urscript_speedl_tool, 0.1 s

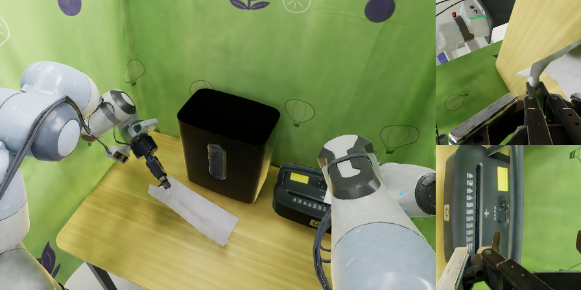R 342 686 548, -3 72 69, 25 -67 70, 84. L -160 823 615, 54 46 -71, -1 84 54, 8. Camera 1001, 0 72 69, 100 0 0

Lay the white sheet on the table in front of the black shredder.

speedl(in_tool([0.000, 0.000, 0.000, 0.00, 0.00, 0.00]), a=5) # right
rq_move(11) # right
speedl(in_tool([0.093, 0.019, 0.082, -0.27, 0.01, 0.48]), a=5) # left
rq_move(254) # left
